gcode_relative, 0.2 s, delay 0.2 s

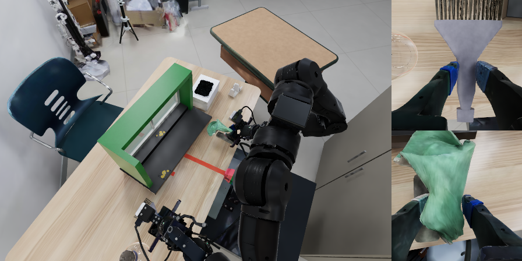R 148 -158 76, 71 -12 -70, -16 -99 0, 31. L 226 293 120, 50 -8 -86, -6 -100 6, 20. Camera 66 328 902, 22 -45 -87, -90 -44 0

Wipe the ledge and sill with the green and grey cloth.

T1 G91 G1 X0.6 Y0.3 Z1.0 A0.0 B0.0 C0.0 S0.0
T2 G91 G1 X0.0 Y0.0 Z0.0 A0.0 B0.0 C0.0 S4.8
